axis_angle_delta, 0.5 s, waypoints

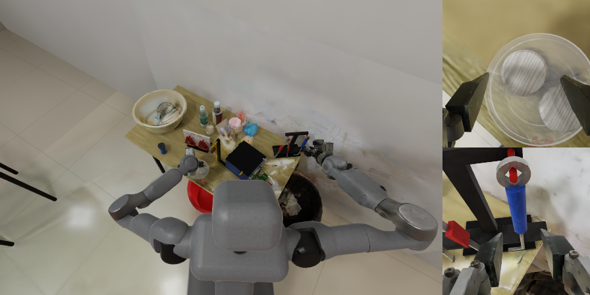R 558 -422 186, 72 8 -69, 11 -99 -1, 41. L 501 242 40, 42 6 -91, 15 -99 0, 72. Camera -101 48 1292, 51 2 -86, 2 -100 -1

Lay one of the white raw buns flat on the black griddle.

right position: 0.0 0.0 0.0; rotation: 0.20 0.90 0.39 0.2; gripper: 4.2
left position: 0.7 0.1 -1.5; rotation: 0.89 -0.05 -0.45 0.1; gripper: 7.2
